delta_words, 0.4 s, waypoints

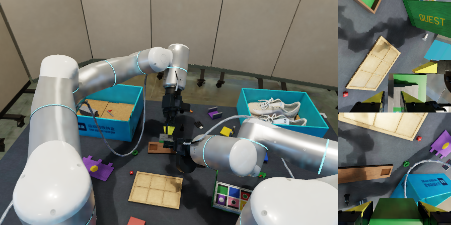R 34 704 612, -45 64 62, -89 -38 -26, 60. L 19 707 673, -7 66 -75, 45 -65 -62, 22. Camera 911, 2 66 75, 100 -4 0

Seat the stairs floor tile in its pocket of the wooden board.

R right 0 tipaway 0 close 10 L left 2 down 3 near 4 tipaway 0 close 22
